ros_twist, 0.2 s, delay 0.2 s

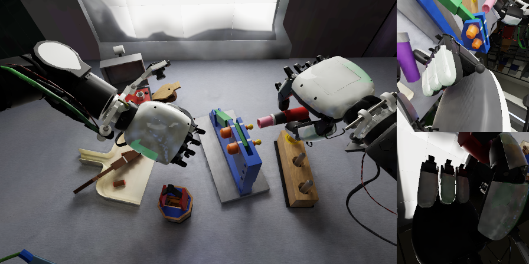R 449 -131 133, 11 73 -68, -88 -25 -41, 23, tips 47 96 69, 48 47 72, 23 73 8, 36 71 -7, 49 71 -22. L 441 102 82, 17 6 -98, -47 -87 -13, 20, tips 28 -96 75, 28 -48 77, 18 -73 13, 35 -70 1, 50 -70 -13. Camera 166 30 500, 57 2 -82, -2 -100 -4

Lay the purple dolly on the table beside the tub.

right_twist: {linear: {x: 0.000, y: 0.000, z: 0.000}, angular: {x: 0.00, y: 0.00, z: 0.00}}
right_gripper: {position: 0.000}
right_thumb: {thumb_x: 0.000, thumb_y: 0.000, thumb_z: 0.000}
right_index: {index_x: 0.000, index_y: 0.000, index_z: 0.000}
right_middle: {middle_x: 0.000, middle_y: 0.000, middle_z: 0.000}
right_ring: {ring_x: 0.000, ring_y: 0.000, ring_z: 0.000}
right_little: {little_x: 0.000, little_y: 0.000, little_z: 0.000}
left_twist: {linear: {x: -0.003, y: -0.004, z: 0.072}, angular: {x: 0.23, y: -0.37, z: -0.46}}
left_gripper: {position: 0.000}
left_thumb: {thumb_x: 0.000, thumb_y: 0.000, thumb_z: 0.000}
left_index: {index_x: 0.000, index_y: 0.000, index_z: 0.000}
left_middle: {middle_x: 0.000, middle_y: 0.000, middle_z: 0.000}
left_ring: {ring_x: 0.000, ring_y: 0.000, ring_z: 0.000}
left_little: {little_x: 0.000, little_y: 0.000, little_z: 0.000}
